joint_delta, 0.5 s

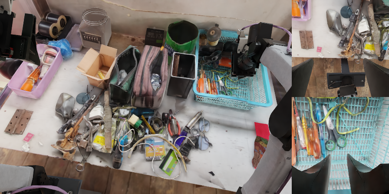R joints -3 125 104 -40 5 -8, 504 -349 131, 47 -12 -88, 2 -99 15, 27. L joints 11 86 111 -87 6 10, 280 340 369, 48 -2 -87, -1 -100 1, 87. Camera 5 7 726, 50 1 -87, 11 -99 5

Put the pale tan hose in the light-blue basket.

R561367390442466423501
